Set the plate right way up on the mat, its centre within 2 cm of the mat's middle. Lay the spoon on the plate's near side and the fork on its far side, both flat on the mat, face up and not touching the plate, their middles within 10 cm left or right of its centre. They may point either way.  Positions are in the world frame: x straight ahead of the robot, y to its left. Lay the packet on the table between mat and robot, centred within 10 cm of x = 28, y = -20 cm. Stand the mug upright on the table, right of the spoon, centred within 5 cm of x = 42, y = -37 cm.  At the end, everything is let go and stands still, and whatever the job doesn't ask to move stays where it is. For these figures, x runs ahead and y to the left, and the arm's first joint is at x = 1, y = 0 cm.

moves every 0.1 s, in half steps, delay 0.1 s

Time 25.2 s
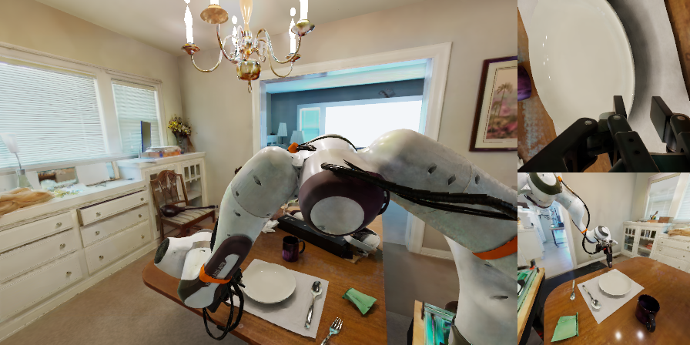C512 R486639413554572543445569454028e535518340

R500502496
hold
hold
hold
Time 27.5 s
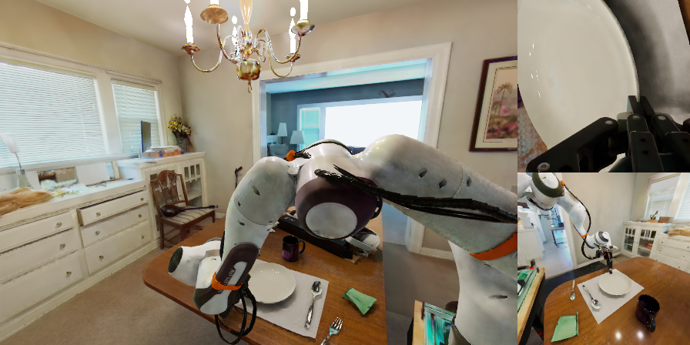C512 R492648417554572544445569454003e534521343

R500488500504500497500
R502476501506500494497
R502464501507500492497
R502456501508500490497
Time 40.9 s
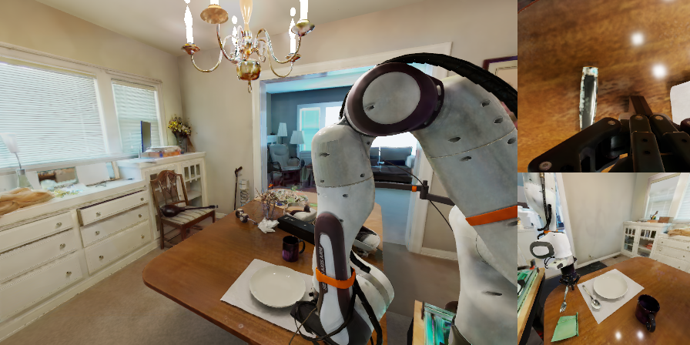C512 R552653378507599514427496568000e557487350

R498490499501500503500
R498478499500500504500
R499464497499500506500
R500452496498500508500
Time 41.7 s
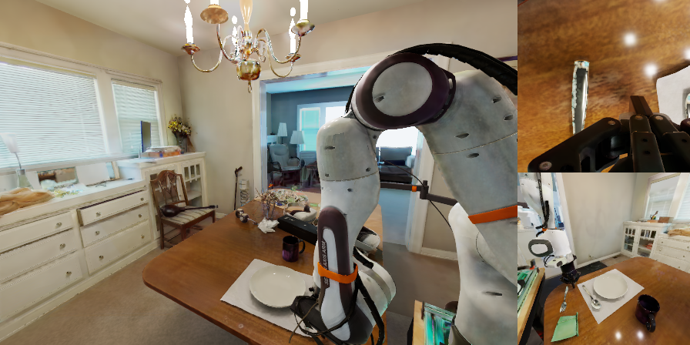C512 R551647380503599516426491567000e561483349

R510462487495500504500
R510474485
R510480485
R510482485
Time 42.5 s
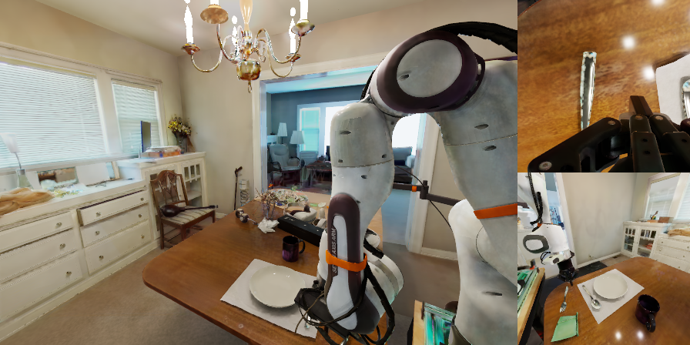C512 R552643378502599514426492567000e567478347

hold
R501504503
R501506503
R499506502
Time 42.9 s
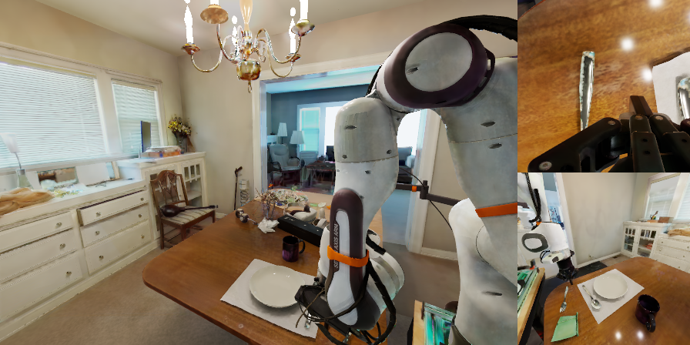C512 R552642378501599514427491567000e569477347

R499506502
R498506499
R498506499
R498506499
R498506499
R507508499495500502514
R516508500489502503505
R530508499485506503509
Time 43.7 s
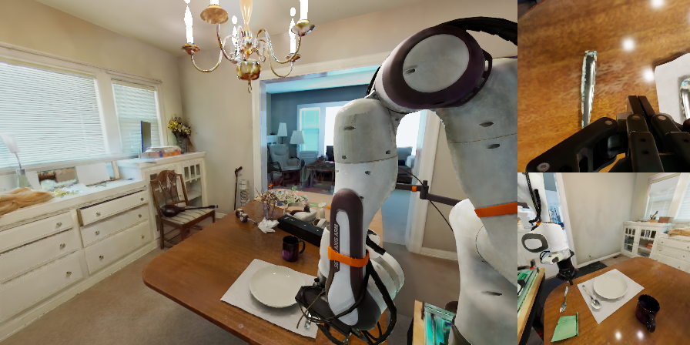C512 R553643378501599512425493566012e570477350

R544506499483510502500
R554504493480512498516
R558502486478512495510
R553498483481512494513
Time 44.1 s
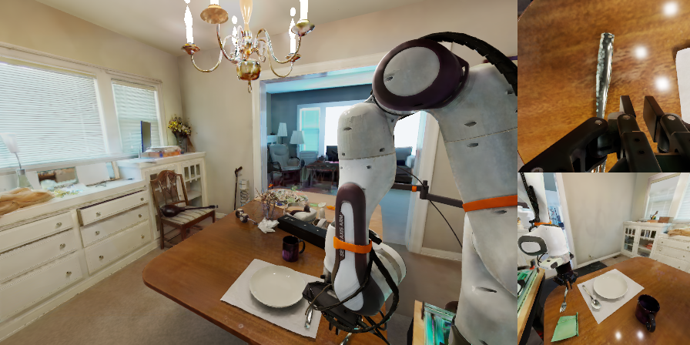C512 R561645379503600503428501569024e575477358

R543494485482510495506
R526492487489506499505
R511494488495504502500
R502496492500502504500
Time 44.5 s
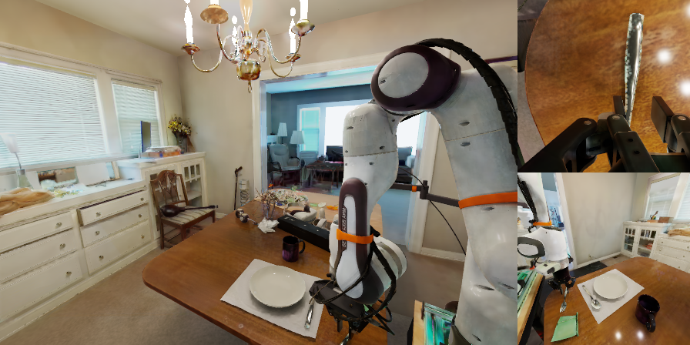C512 R567647378506600495431507572030e578477362

R499500490503500506500
R497506494504500509500
R498512495506500510500
R500522496506502510500
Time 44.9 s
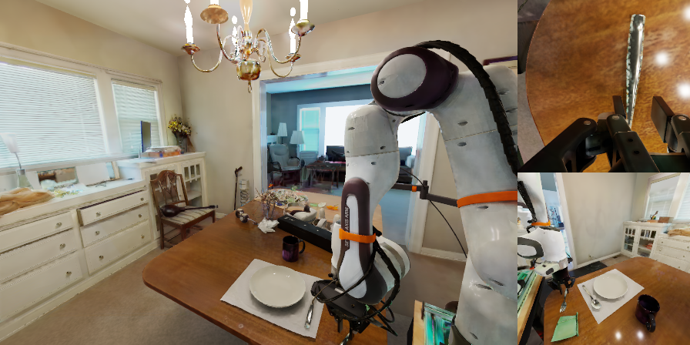C512 R566647378503600496430505571030e579478365

R498530495505502507500
R498530492503502506500
R493526492
R491522495
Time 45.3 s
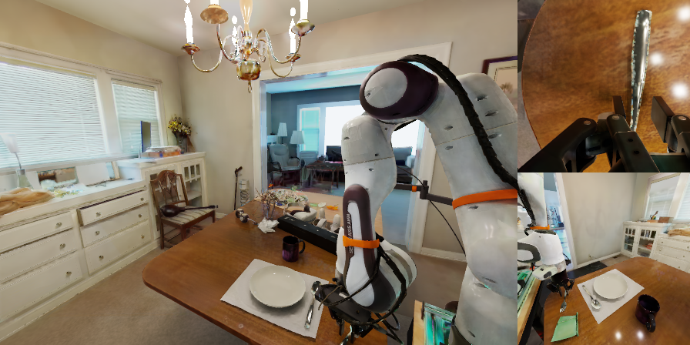C512 R568650377501600498430502571030e577482371

R489520499
R488518500
R488516500
R488512500e502518526
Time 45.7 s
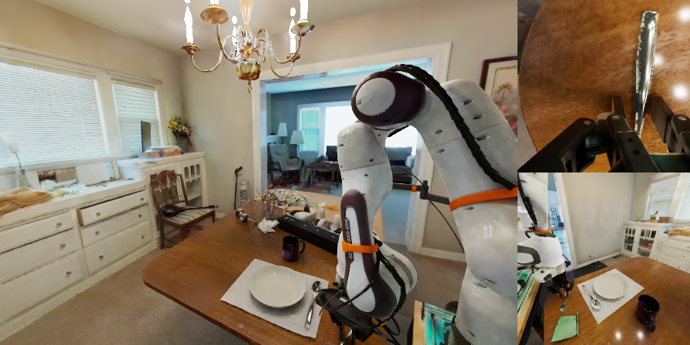C512 R568653377501600498430502571030e576485374

R488508500e504514523
R492506502500504504470
R492506502501502503470
R495506502501502503474
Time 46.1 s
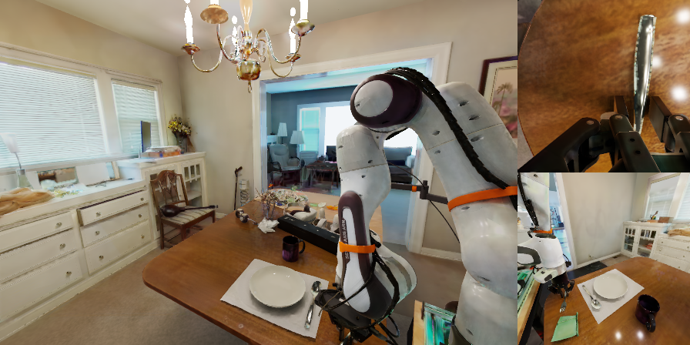C512 R567653377499600498430501571016e576486375

R499508497500502500485
R500506496500502500490
R500506496500502500490
R500494496498502499490
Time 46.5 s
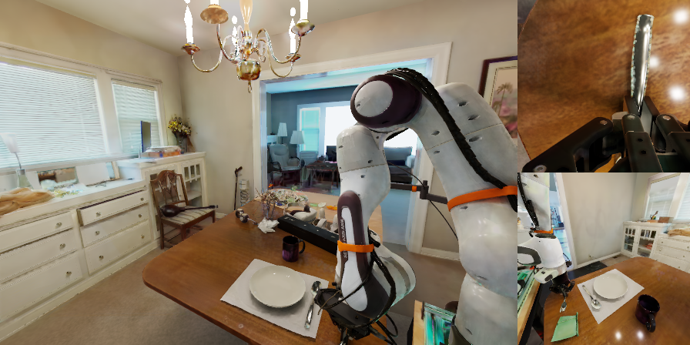C512 R566653378499600498430501572010e577486376

R500482496
R500470496495502497490
R501456494493500496490
R501440498488500493490
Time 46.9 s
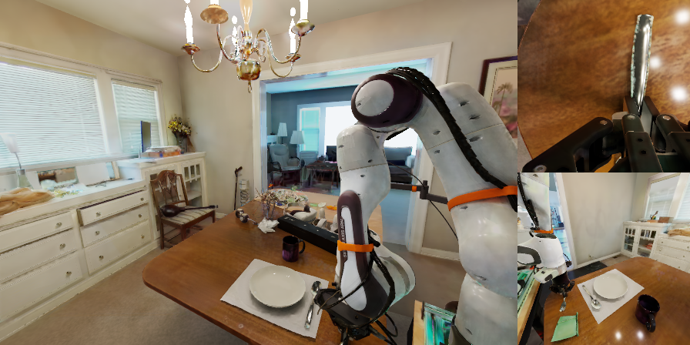C512 R567653376500600496430503572010e578484374

R500426504487500490490
R498432508492500493490
R499444511
R499460506
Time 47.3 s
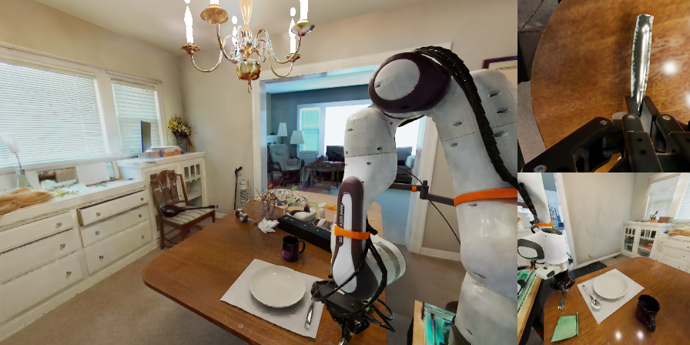C512 R566647377503599490431510571010e582478367

R507474499
R510480499
R510482499
R506482501
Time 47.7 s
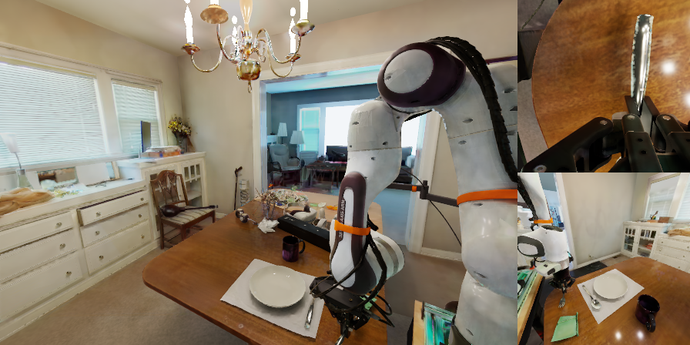C512 R566645377504599489431510571010e584475364

R503484502
R502490501
R500496500
hold
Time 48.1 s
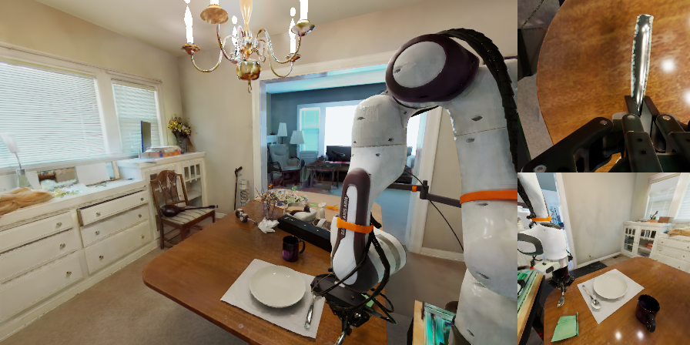C512 R567643377504599491430510571010e585473361

hold
R500504500
R500504500
R498504499
R498504499
R498504499
R498504499
R498504499
R490482506
R481460514497500501490
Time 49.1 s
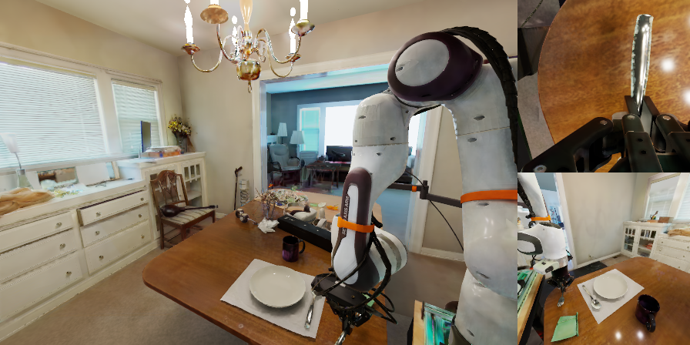C512 R567643377504599490430510571010e586473360

R440452551498494503490
R400446586502490505490
R368456614502484508490
R354472627503484506490
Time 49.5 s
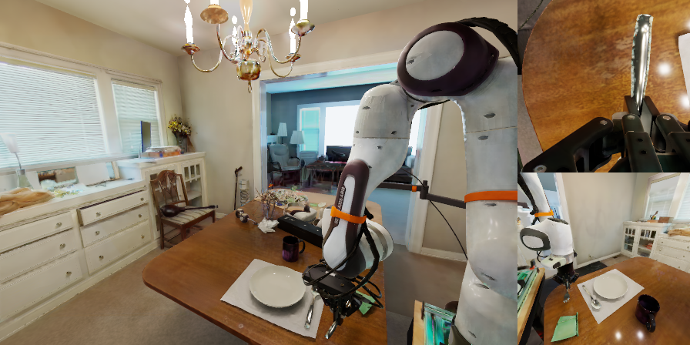C512 R556637385502599489428509568010e587471357

R350488630502482505490
R351504632501482503490
R352516635502482501490
R351524637504480500490
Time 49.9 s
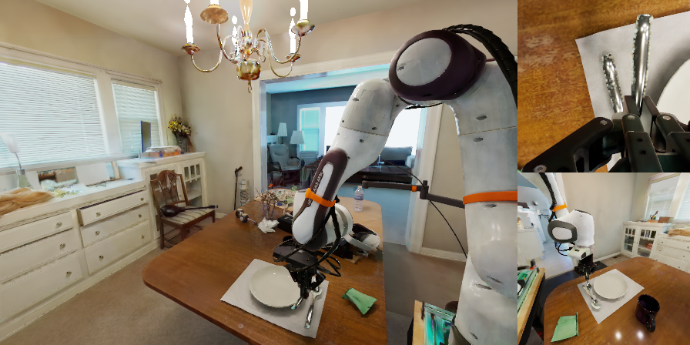C512 R534632403499600491422505562010e583475361

R349526640505480498490
R349526640505480498490
R348526642505480498490
R348524647507480499490
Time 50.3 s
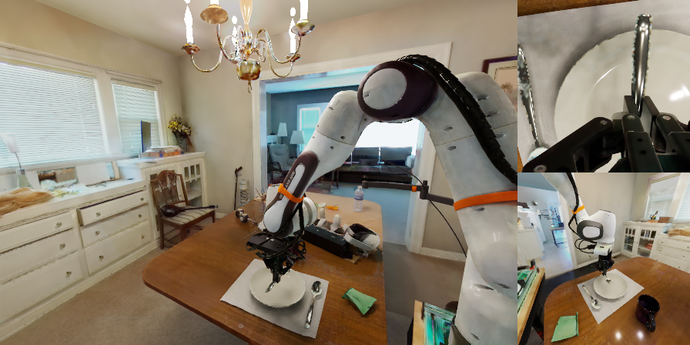C512 R512633421498600493417502556010e573484369

R350532648507480499490e413620562
R351538648508478498490e413634562
R390570613508482498490
R427598578506486497490
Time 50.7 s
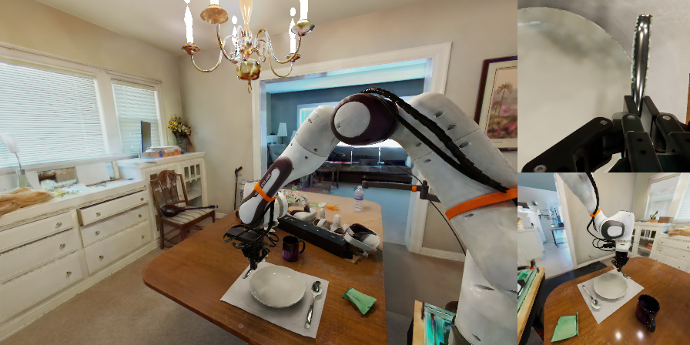C512 R492634438497600496413500550010e564497377

R466598550505490496490
R489584533505492496490
R495558529504492497490
R495540529505494498490
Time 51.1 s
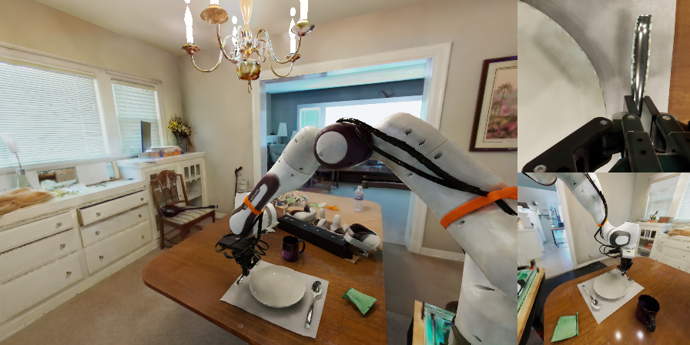C512 R488647441499600495412502548010e558508381

R494532527507494499490
R495534525507494499490
R497528521506494501490
R499522522506494501490
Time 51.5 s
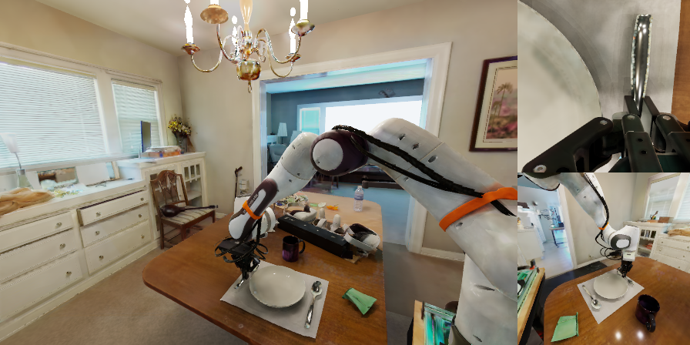C512 R488650442499600495412502548010e557511382

R499514522506494501490
R499510522506494501490
R500508521506494501490
R500508521504494500490
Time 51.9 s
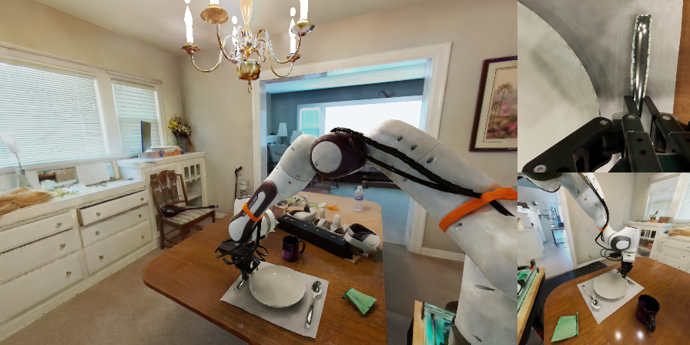C512 R487651442499600496412501548010e556512382

R502508517504496500490
R500508512
R501504507
hold
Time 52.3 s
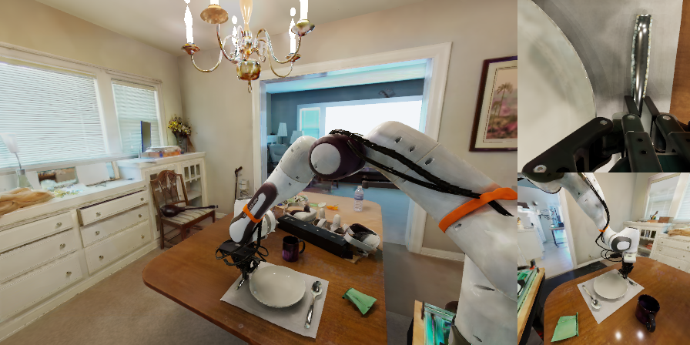C512 R488652444499600498411500546010e556513383

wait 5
R500498496
R500498496
R500498496
R500498496
R500498496498500499518
R500498496498500499518
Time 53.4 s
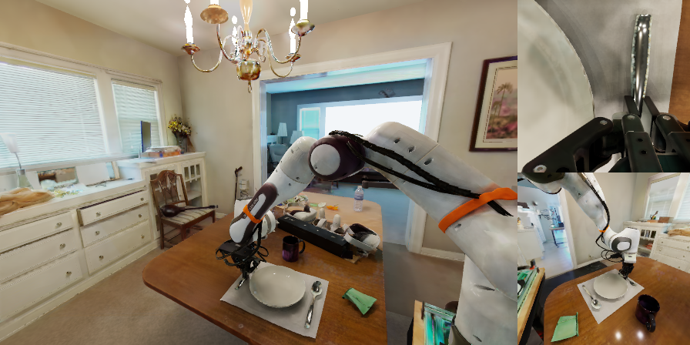C512 R488652445499600498411500546011e556514383

R500498496498500499518
R501498498498500499508
R501486498
R503472499
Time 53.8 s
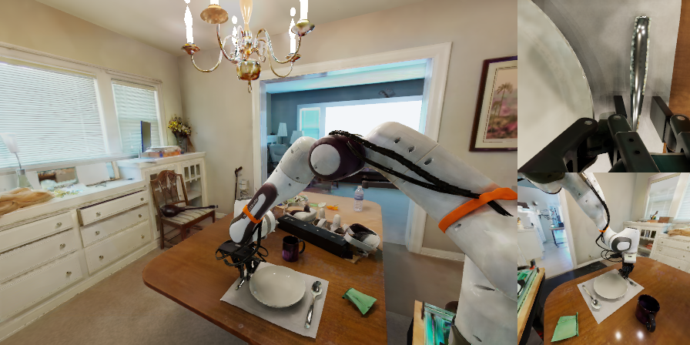C512 R487652445499600498411500546028e556513383

R503458499
R504448497
R518428508
R534412517501498498500
